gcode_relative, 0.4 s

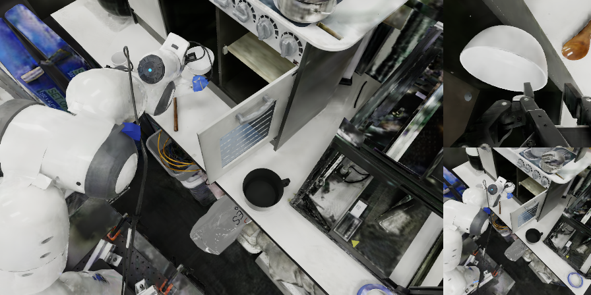R 719 314 71, 61 40 -69, -71 67 -24, 40. Camera 262 -277 848, 32 30 -90, 64 -77 -3

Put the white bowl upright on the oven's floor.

G91 G1 X12.4 Y7.6 Z-24.6 A-0.6 B-0.1 C0.1 S40.2
